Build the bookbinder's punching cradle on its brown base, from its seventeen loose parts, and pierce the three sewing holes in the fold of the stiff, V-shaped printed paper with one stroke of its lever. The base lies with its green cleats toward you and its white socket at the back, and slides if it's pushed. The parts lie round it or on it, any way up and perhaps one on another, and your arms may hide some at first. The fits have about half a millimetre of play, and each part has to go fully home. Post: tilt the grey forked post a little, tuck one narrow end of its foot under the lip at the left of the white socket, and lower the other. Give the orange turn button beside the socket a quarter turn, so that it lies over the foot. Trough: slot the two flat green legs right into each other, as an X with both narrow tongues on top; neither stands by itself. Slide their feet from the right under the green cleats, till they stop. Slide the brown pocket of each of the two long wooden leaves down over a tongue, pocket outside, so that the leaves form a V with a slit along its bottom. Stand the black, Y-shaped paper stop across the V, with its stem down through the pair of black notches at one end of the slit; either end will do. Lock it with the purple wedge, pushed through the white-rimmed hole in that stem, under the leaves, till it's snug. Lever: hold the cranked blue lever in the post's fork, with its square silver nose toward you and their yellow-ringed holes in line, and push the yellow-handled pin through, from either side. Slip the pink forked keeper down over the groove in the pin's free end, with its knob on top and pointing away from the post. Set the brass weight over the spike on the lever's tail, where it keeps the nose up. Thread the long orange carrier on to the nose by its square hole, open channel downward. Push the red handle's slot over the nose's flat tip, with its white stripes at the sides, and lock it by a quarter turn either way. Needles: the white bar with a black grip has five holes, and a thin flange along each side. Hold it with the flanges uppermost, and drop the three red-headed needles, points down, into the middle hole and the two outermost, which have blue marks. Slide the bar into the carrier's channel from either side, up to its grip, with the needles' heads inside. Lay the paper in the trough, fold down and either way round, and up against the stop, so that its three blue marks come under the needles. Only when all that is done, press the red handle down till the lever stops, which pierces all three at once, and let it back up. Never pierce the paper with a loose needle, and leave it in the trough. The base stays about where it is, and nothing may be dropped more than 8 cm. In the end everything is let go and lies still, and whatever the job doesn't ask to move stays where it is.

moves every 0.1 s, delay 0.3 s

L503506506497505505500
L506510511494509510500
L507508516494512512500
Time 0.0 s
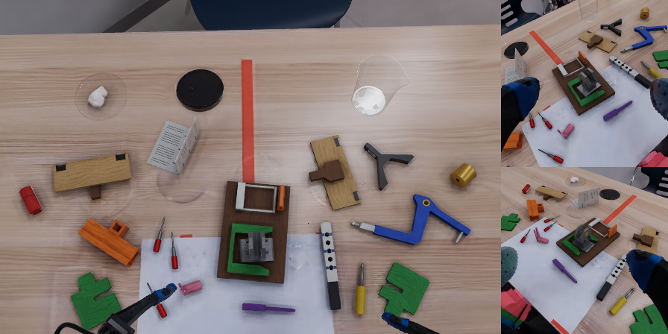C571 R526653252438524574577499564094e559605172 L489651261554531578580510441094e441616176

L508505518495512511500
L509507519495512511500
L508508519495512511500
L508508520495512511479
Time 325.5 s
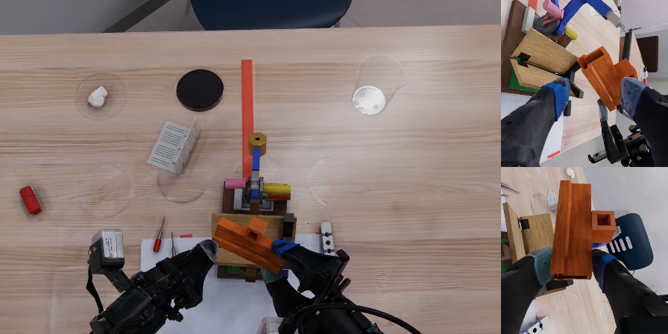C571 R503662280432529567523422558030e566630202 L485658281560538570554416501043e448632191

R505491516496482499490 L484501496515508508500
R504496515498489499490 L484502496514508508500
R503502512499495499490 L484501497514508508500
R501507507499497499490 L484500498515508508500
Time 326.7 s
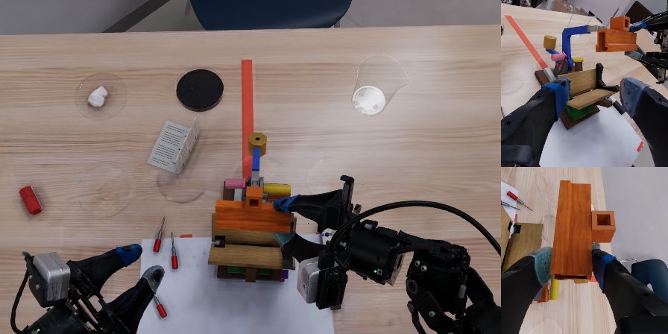C571 R505659289414533540503426567030e572630221 L469655277574510566563458435043e425622197

Re505496503 L484499499515508508500
R503502501 L484498500516508508500
R503501502 L484499500515507508500
L484498502515506507500e490491519
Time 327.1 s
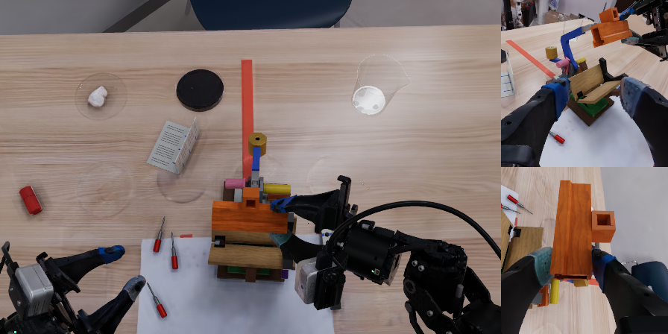C571 R504658289414532539503426568030e572630221 L465655275580506559559478422043e419618203

L486499501513506507500e489490519
L488500501510506508500
L489497503509504506500
L491498501509503505500
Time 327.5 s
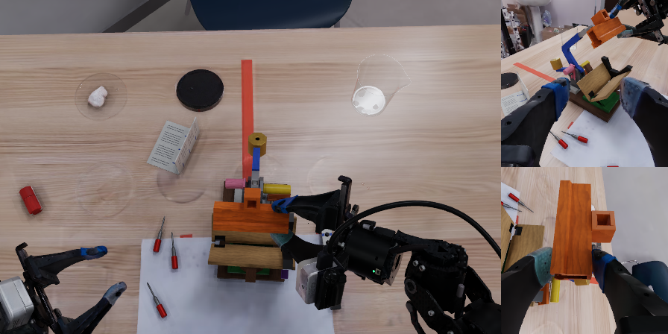C571 R504659289414533539503426567030e573629221 L459655273587503550550502413043e416617209

L491499501509503504500
L491500501508504504500e496495511
L494499502505502503500e496494509
L496499503
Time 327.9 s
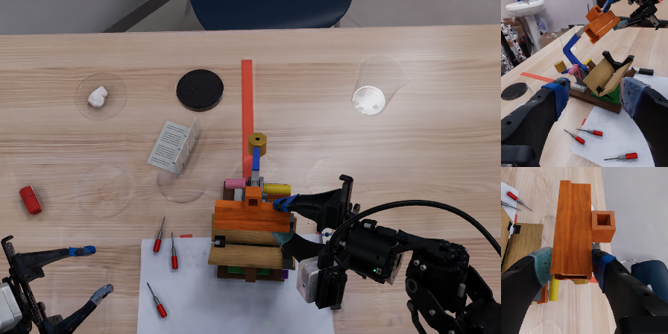C571 R504659290414533539503426567030e573629222 L456654273589503546545514412043e414615212

L497498502
L498499501
L498500501
hold
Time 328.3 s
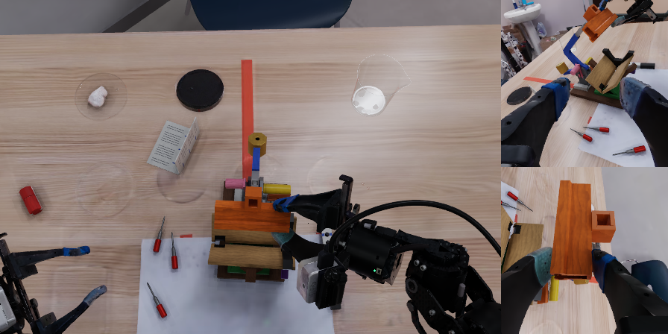C571 R504659289414533539503426567030e573629222 L455654273590503543542520412043e414615215

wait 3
R500502501
R500504502500501500490
R500505504
R500505505
R499503504
R497500501
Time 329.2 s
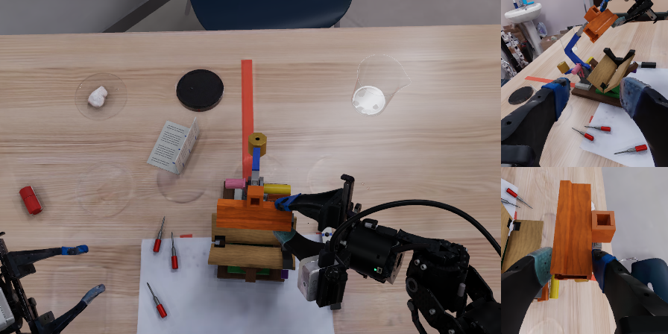C571 R505660290415533540503426567030e573629222 L454654273590503544542521412043e414614215

R497499499
R497499499
R498499499
R498499499
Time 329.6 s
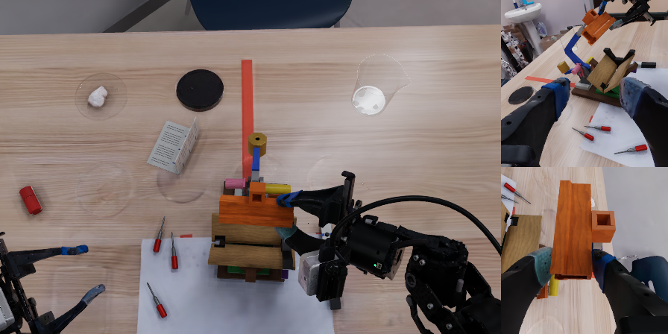C571 R506661292415534541503426568030e572629223 L454654273590503544542521412043e414614215

R498499499
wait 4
R499501501
R499501501
R500503503
R500504505
R501505506
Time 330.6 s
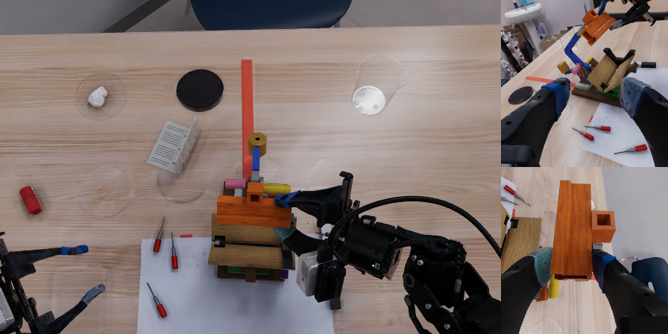C571 R505661292415533540503426568030e572630223 L454654273590503544542521412043e414614215

R501505506
R501504505
R500504505
R501505506
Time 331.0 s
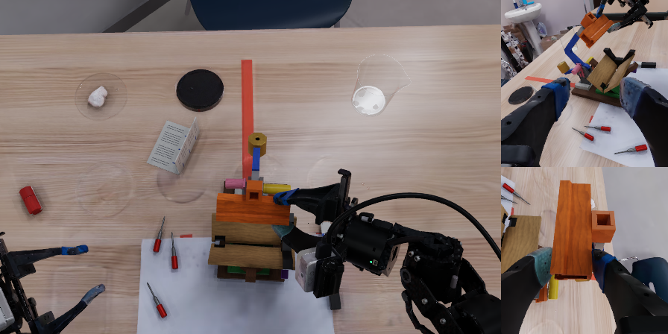C571 R505663293415533540504426568030e571630224 L454654273590503544542521412043e414614215

R501504506
R501502503
hold
hold
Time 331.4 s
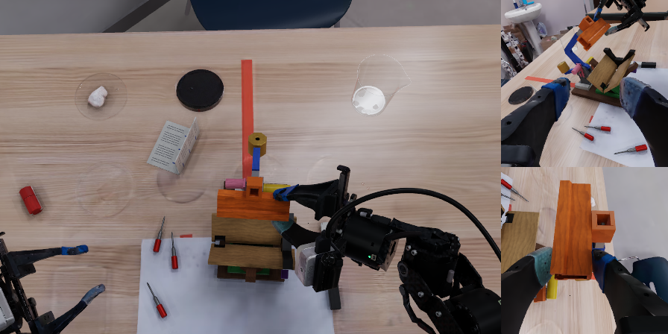C571 R505664295415533540504426567030e570631226 L454654273590503544542521412043e414614215

hold
R501503503
R501506506
R501507507
R501506506500500501490
R501504505
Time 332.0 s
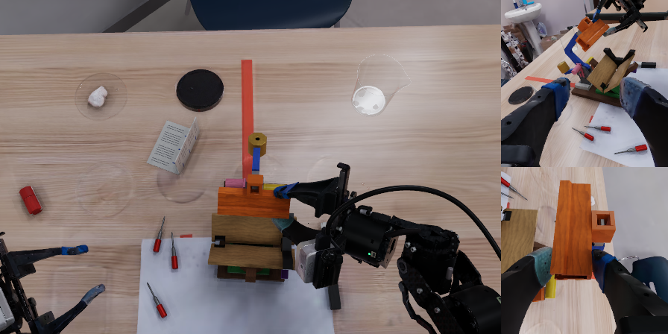C571 R505665296415533541504426567030e569631227 L454654273590503544542521412043e414614215

R501505505
R501505506
R501505505
R501503503
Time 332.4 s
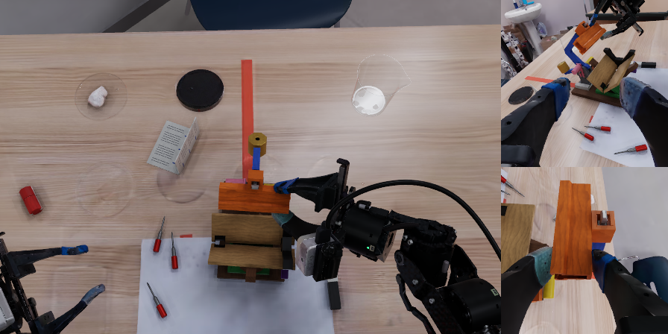C571 R505667298414532540504426567030e568632229 L454654273590503544542521412043e414614215

R501502501
hold
hold
hold
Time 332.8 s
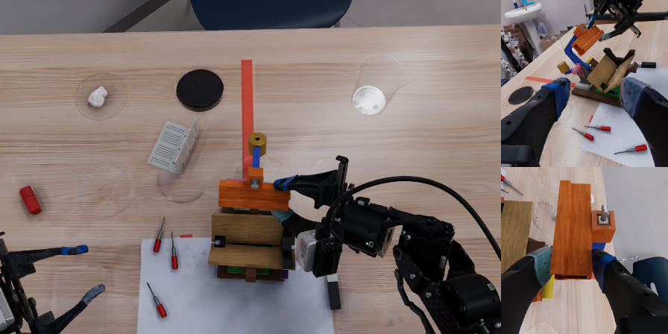C571 R505668299414531540505426567030e567632230 L454654273590503544542521412043e414614215

R501501501500500499514
R501501500500500499510
R501500500500500500506
hold
hold
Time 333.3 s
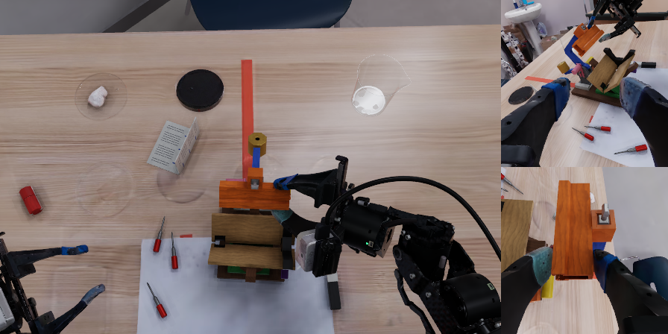C571 R505668299414532540504426567036e567632230 L454654273590503544542521412043e414614215

hold
R504493491 L496505503501502507500
R507486482 L492510506503505515500
R516485476495501505500 L488512509505506519500
R523487476491501509500 L487510511506506518500
R530492478489502511500 L487510511505505518500
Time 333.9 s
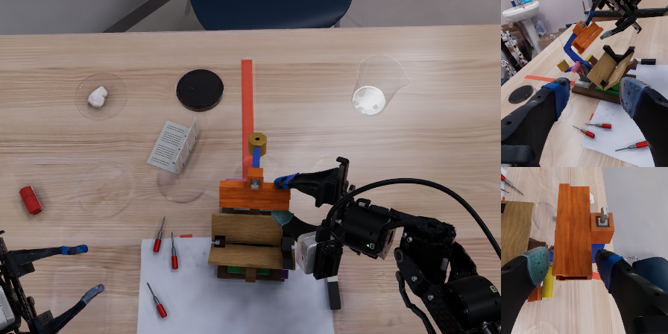C571 R506665296414532540504426567040e569631228 L453656273591511541537525411043e413614216

R532494481488503512500 L487510512505505518500
R533497482487503513500 L487510511505506518500
R534499482486503512500 L487509512506506518500
R534499482486503512500 L487509512506506518500
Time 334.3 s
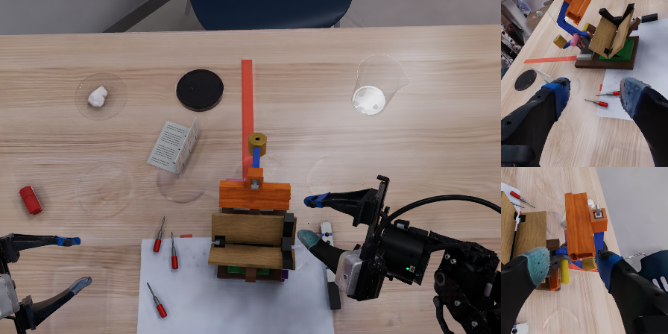C571 R515661289411525539515436575040e575627221 L449661276589529535524537410043e412612219

R534498482487503512500 L487509512505506518500
R534498482487504513500 L488509512505506517500e497492510
R534498482486504513500 L489508512506506517500e497492509
R534498482486503512500 L488508512506506518495
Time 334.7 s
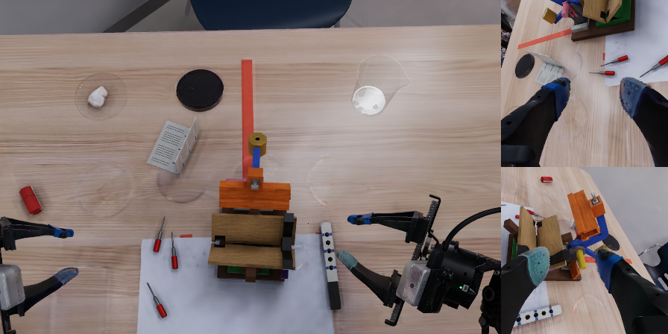C571 R529659282409514539530457585040e580622216 L443666280581551529502546411043e411610222

R535497483487503512500e511485502 L488507512506506518495
R522499490492502507500e509488504 L490509511505506517495
R508504496496500501500 L491509511505507517500
R500499501 L492509511505507517500
